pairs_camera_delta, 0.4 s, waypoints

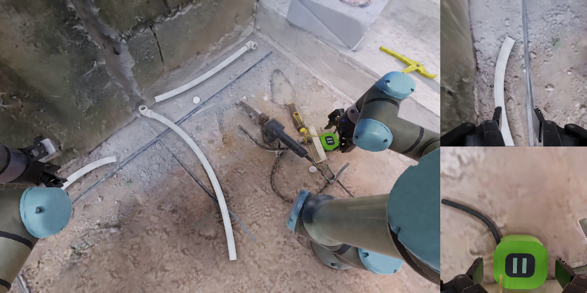R 423 -28 776, 0 39 92, 13 91 -39, 88. L -475 85 598, -12 27 96, 60 79 -14, 41. Camera 752, 0 -39 -92

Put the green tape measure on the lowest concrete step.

R: position x=+1 y=+11 z=+21 rotation rx=+0.0 ry=+0.3 rz=+0.7 grip=-4 | L: position x=+0 y=+0 z=+0 rotation rx=+0.0 ry=+0.0 rz=-0.1 grip=-1
